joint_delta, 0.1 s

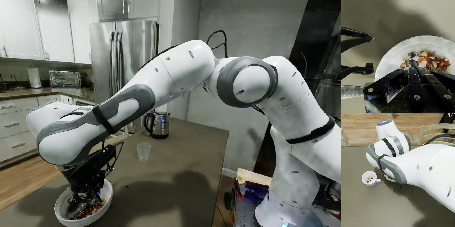R joints 27 45 1 -79 -3 106 24, 575 291 45, -27 -18 -94, -11 98 -16, 0. Camera 224 526 497, 40 -86 -31, -89 -44 8

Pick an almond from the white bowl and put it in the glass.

R499493498487495506492501
